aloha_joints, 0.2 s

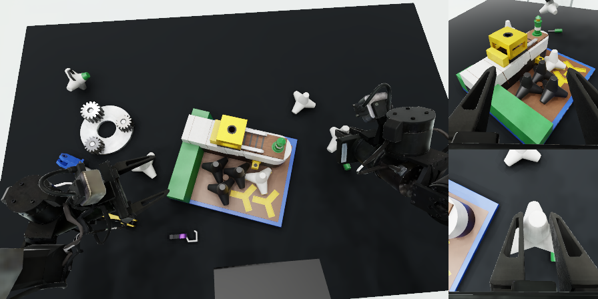R joints 22 82 -57 -7 -16 2, 424 -228 138, 70 9 -71, 14 -99 1, 22. L joints -5 90 -26 -76 -63 16, 346 161 179, 37 -92 -9, -93 -37 -3, 63. Camera 230 41 677, 30 -2 -95, -7 -100 0
[-0.095, 1.576, -0.448, -1.327, -1.100, 0.284, 0.67, 0.388, 1.435, -0.990, -0.125, -0.282, 0.027, 0.23]

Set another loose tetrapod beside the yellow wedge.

[-0.095, 1.576, -0.448, -1.327, -1.100, 0.284, 0.68, 0.474, 1.385, -0.946, -0.130, -0.083, -0.152, 0.00]
